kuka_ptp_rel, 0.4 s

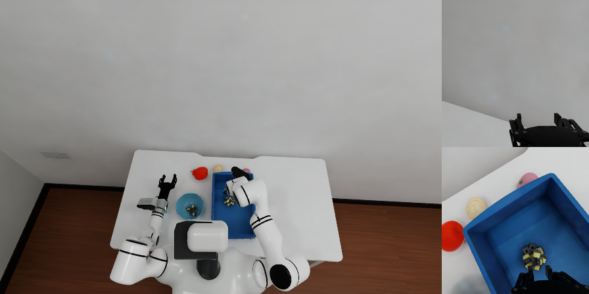R joints 112 108 -47 61 6 18 51, 406 -57 111, 23 5 -97, -42 -90 -14, 26. L joints -14 -120 118 19 -33 60 -27, 473 277 153, 100 -7 -6, -4 -93 36, 62. Camera -112 -36 1417, 53 4 -84, 8 -100 1

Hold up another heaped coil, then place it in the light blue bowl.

R: PTP_REL {A1 -1.87, A2 3.33, A3 -3.43, A4 -7.43, A5 2.97, A6 5.99, A7 6.98}
R: GRIP(26.8)
